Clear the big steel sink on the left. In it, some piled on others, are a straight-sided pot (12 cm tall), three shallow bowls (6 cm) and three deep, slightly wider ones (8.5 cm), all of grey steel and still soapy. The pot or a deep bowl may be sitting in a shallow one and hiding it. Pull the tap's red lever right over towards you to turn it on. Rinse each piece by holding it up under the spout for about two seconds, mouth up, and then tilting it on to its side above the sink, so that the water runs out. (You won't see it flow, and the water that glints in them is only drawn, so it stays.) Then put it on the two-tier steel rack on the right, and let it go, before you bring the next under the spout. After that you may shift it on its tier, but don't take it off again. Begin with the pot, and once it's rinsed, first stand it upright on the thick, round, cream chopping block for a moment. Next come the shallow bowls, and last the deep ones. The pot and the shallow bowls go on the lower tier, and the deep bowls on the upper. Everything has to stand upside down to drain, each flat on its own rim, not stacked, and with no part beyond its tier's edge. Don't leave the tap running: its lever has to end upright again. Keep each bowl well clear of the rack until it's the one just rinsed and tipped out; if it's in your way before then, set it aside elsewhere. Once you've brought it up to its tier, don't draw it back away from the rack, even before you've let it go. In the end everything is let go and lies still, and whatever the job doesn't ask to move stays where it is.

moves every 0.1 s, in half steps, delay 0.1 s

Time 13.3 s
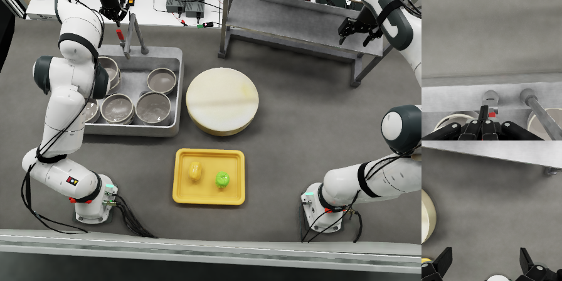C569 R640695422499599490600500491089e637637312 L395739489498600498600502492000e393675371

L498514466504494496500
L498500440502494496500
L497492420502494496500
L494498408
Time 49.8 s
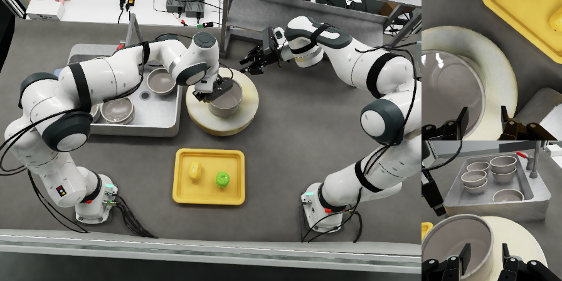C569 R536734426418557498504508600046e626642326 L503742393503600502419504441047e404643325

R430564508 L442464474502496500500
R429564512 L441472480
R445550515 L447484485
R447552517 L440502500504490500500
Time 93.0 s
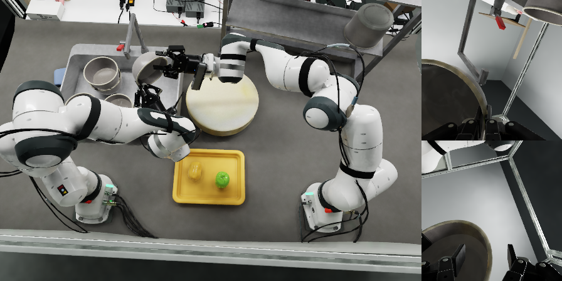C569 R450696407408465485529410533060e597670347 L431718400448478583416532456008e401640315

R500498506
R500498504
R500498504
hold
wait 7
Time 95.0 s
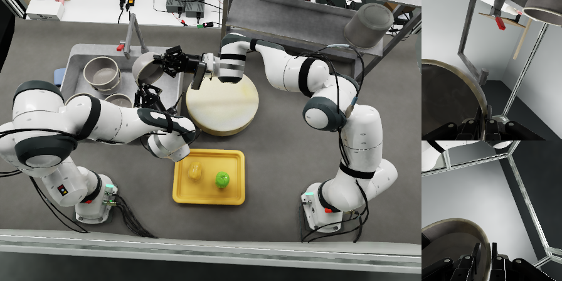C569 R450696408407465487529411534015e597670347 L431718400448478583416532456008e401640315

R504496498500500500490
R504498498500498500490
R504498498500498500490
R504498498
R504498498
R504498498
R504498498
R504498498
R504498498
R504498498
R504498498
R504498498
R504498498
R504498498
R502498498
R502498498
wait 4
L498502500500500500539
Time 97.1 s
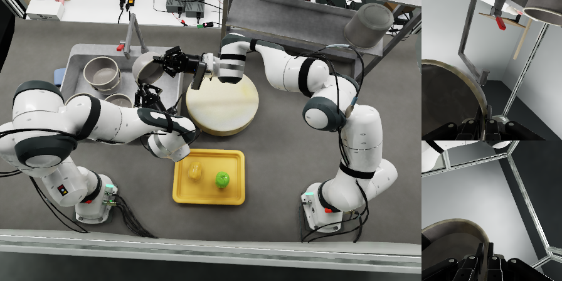C569 R450696408407465487529411535010e597670347 L431718400448478583416533456008e401640315

L498502500500500500539
L498502500500500500539
L500500502500500500527
R498504498 L502500502500502500515
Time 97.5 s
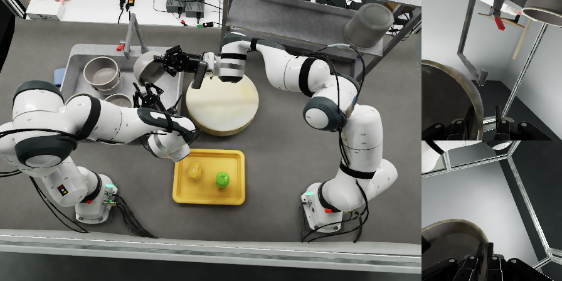C569 R451695408408465486529411534010e597669347 L431719400448479583417533456038e401640315

R496506496
R496506496
R496506496
R496506496
R496506496
R496506496
R496504496
R496504498
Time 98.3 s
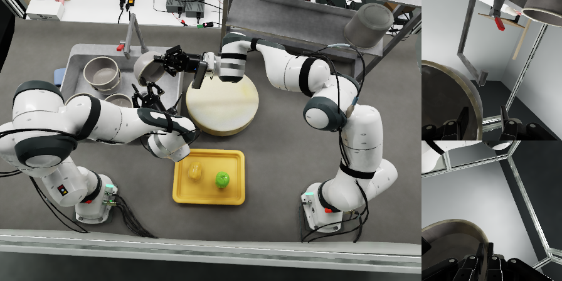C569 R451695408407465486529411534010e597669347 L431719400448479583417533456047e401640315

hold
hold
L517504477
L533510452
L535512448
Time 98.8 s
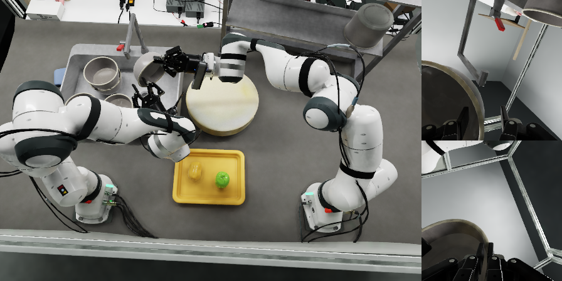C569 R451695407407465486529411535010e597669347 L432719399448479583416532456047e401640315

R500502528 L532514440
R499502556 L528514442504496502500
R510502567504504500490 L517518445504492498500
R519504573506506500490 L507520447504488494500
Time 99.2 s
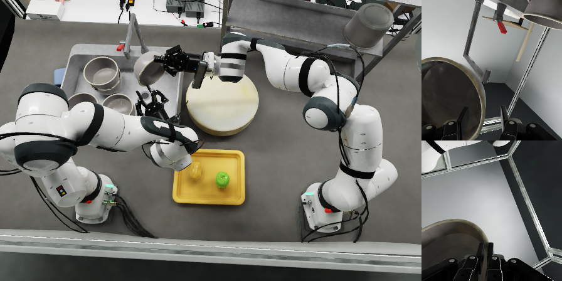C569 R451696409407465486528410534010e597670348 L436720392451479585415532459047e403640314

R544508559514512499490 L496526462501482482500
R565510540520518497490 L487530477500476470500
R563508522520516499490 L487524489500476472500
R579510507524518497490 L488524497498476470500
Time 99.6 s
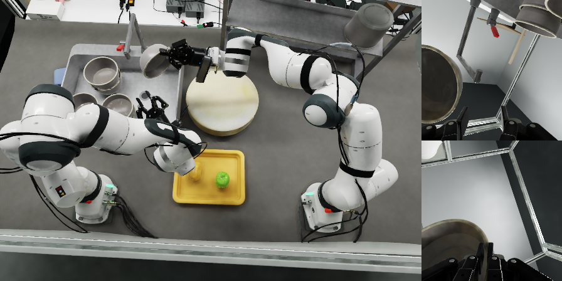C569 R456697418406466489530409528010e599671350 L435724386445483582420539454047e405641314

R592506498526520496490 L484528501496476468500
R604504496530524498490 L480532503496474466500
R588496495522522499490 L484526503496478474500
R592496496522524501490 L484524503496478474500
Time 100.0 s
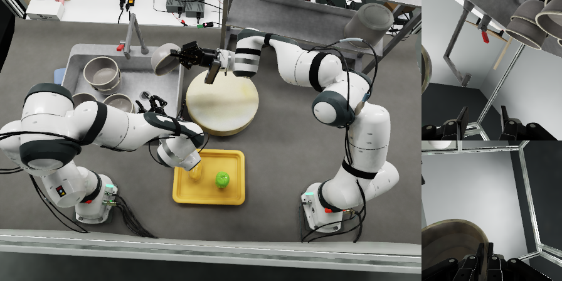C569 R467701420405470493529405515010e605665348 L433727386437493577430549447047e405641315

R596496498524526501490 L484524501496478470500
R606498501526528500490 L480526499496476466500
R590496502520524501490 L484518499496480474500
R594494504522524503490 L482514499496480472500
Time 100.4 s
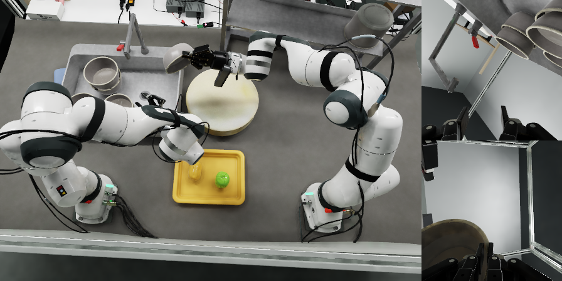C569 R478703419404472498528404502010e611658344 L431731387430502572441556441047e404641316

R598492504524526503490 L482516497496480470500
R607494505528528502490 L480518497496478466500
R588492505522524503490 L482512497496480474500
R593490506522526503490 L482512499496480472500
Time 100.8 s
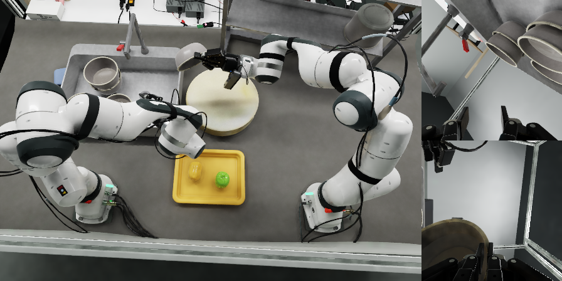C569 R490705420404473503527404489010e615654341 L428734387426512567453562437047e402640315

R597490506524526503490 L482514497496478470500
R607492507528530502490 L480520497496478466500
R589488507522526503490 L484512497496480474500
R593488506524526503490 L482512497496480472500
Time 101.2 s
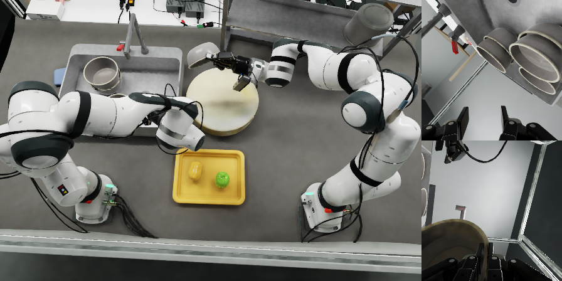C569 R502707420404473509524406476010e619650337 L426736387424523561466566433047e398639315

R597488506526528502490 L482516495496480470500
R607490507528530502490 L480520495496478466500
R589488507522526503490 L482514497496482474500
R593486506524526503490 L478514495498480474500
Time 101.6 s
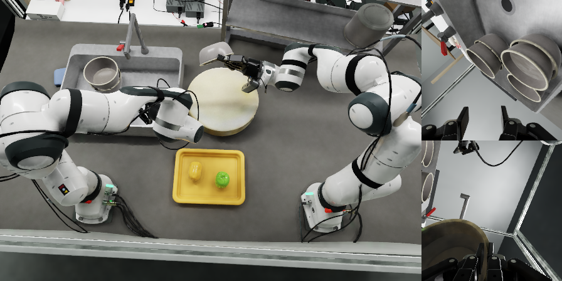C569 R513709421405473515520409464010e623647334 L424739388423534554481568430047e395638313

R597486506526528502490 L476516494498480472500
R607486507530530502490 L473522492496478468500
R589484507524526503490 L476516494496482474500
R593486508524526503490 L474514494496482474500
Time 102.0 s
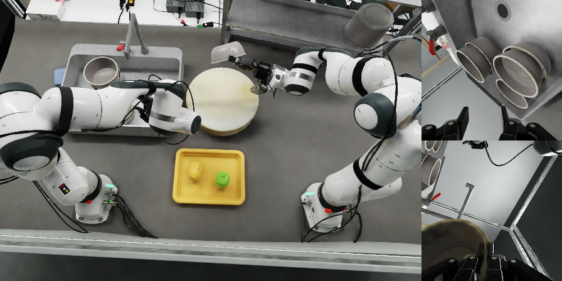C569 R525710422406472521515413453010e626645331 L422742388424544548495569428047e392637312

R595486508526528502490 L475516492496480472500
R605486508530530502490 L473520490496478468500
R587484507524526503490 L477514491496482474500
R591486506526528502490 L476514494498482474500
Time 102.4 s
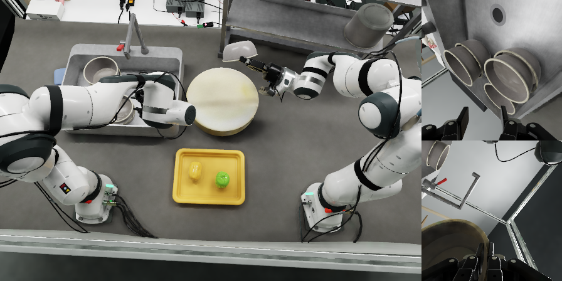C569 R537712422408470526510419442010e629644330 L420745389427555541509568427047e388636310

R595486506528528500490 L477516491498482472500
R605486506530530500490 L475520490496480468500
R588484505524526501490 L477514491496482474500
R590486502526526500490 L475514492496482474500
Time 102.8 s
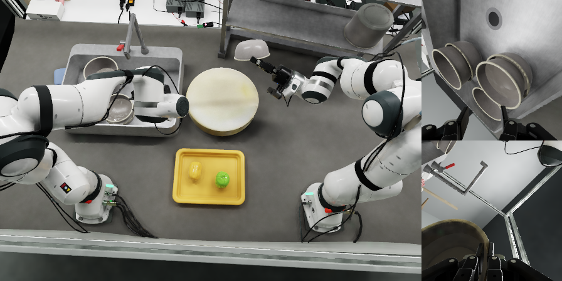C569 R548714424411468532503426433010e631643329 L418748389432564536523565427047e384635308

R592486500528526500490 L477514491496480472500
R602488500532526498490 L479520491496478468500
R586488499526522498490 L481514491496482474500
R588492499528522498490 L479514491496482474500
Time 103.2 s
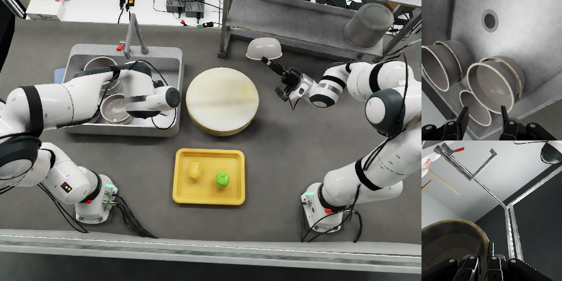C569 R560715425415464538495433426010e634643329 L416750389439573530536560429047e379634305

R590494496530522498490 L479514491496482472500
R598498496532524496490 L479518491496480468500
R582500497526520496490 L479512491496482474500
R586504501526520498490 L479512491496482474500
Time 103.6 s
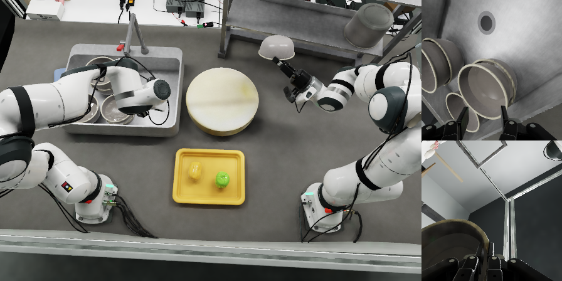C569 R572715425418461542486442420010e637644329 L413753389446581525549554431047e376634303

R588504501530522498490 L481514491496482472500
R598508502532524498490 L481518491496480468500
R580508501526520498490 L481512491494484474500
R584510503526520498490 L479512491494484474500
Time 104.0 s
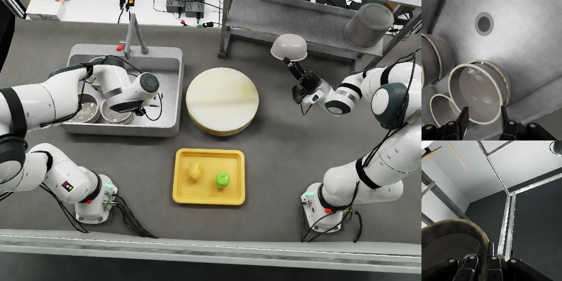C569 R584716425422457545478451416010e640645332 L411756389456587520561546435047e372634301

R586508503530522496490 L481512491494484472500
R596508502532524496490 L482516493494482468500
R580506503526518496490 L482510493495486476500
R583508511526518496490 L480512493494486472500
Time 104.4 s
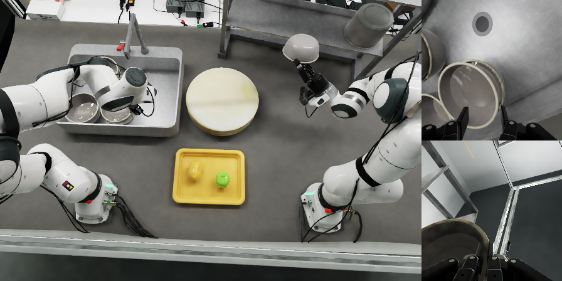C569 R596718425426453548469461414010e644647335 L409759390466593516571537440047e368634299

R585508517530520496490 L480514493494484468500
R581508517530518496490 L482516493494484468500
R584514533528518496490 L482508493495488476500
R585518545526518496490 L488502493497494486500
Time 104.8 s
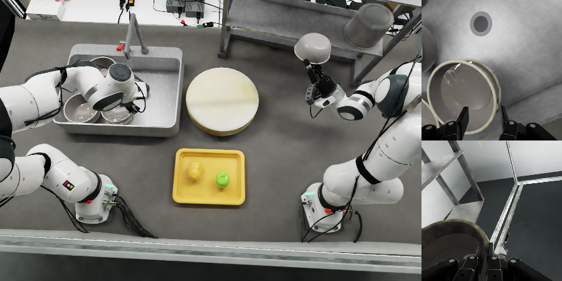C569 R607719427430449550461469413010e648650339 L407762390477597512580526446047e365635297

R567514542522514497490 L496496492498496492500
R556514557520510497490 L502494492
R548514569518508497490 L500496494
R543512572516506497490 L500496494
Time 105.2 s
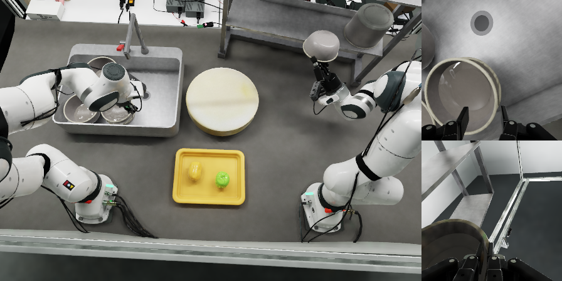C569 R616722433432446551455475414010e651656345 L406763390480597512582523447047e363635296

R541512582512506497490 L500496494
R539512586510506499490 L500496494
R535512584506506502490 L500496494
R533514580504506502490 L498496494
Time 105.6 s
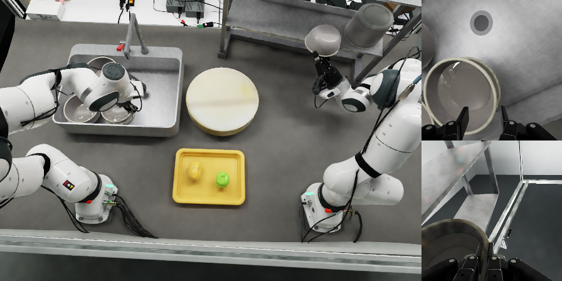C569 R619724442431446548455480413010e653661350 L406763389481597511582522447047e363635296

R529514572502506502490 L496496496
R526512565502506504490 L496496496
R523506549502506504490 L496498496
R522510539502506504490 L496498496
